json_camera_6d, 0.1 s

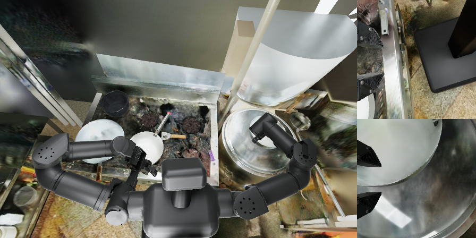R 528 140 1233, 17 40 90, -80 59 -11, 45. L -157 312 1045, 20 57 80, -94 -11 31, 45. Camera 1232, 3 -52 -85
{"right": {"position": [0.528, 0.140, 1.233], "rotation": [0.571, 0.704, -0.422, -0.803, 0.587, -0.107], "gripper": 0.045}, "left": {"position": [-0.157, 0.312, 1.045], "rotation": [-0.262, 0.817, -0.514, -0.945, -0.109, 0.310], "gripper": 0.045}}

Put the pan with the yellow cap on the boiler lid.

{"right": {"position": [0.522, 0.123, 1.196], "rotation": [0.569, 0.706, -0.420, -0.804, 0.585, -0.107], "gripper": 0.046}, "left": {"position": [-0.157, 0.312, 1.045], "rotation": [-0.262, 0.817, -0.514, -0.945, -0.108, 0.309], "gripper": 0.046}}
